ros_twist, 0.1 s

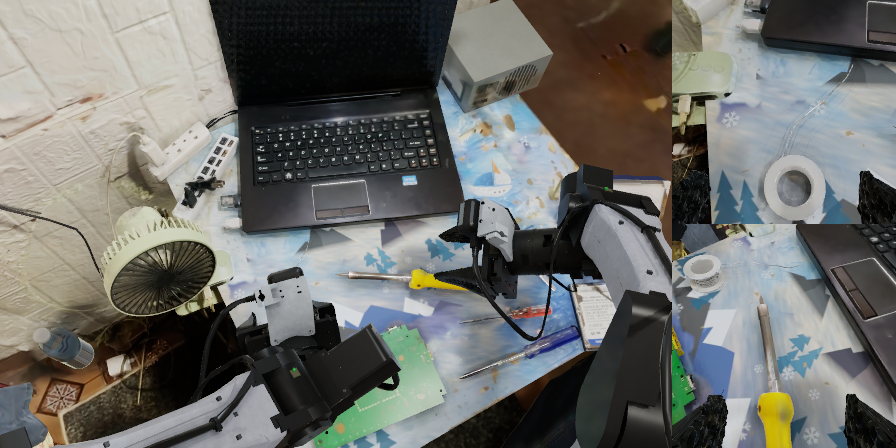R 350 -159 101, 13 84 -53, 99 -17 -2, 57. L 265 57 94, 71 26 -66, 30 -95 -5, 73. Camera 59 -18 815, 43 1 -90, 3 -100 0

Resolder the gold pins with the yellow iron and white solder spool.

right_twist: {linear: {x: 0.000, y: 0.000, z: 0.000}, angular: {x: 0.00, y: 0.00, z: 0.00}}
right_gripper: {position: 0.058}
left_twist: {linear: {x: 0.004, y: 0.004, z: 0.002}, angular: {x: 0.00, y: 0.00, z: 0.00}}
left_gripper: {position: 0.074}
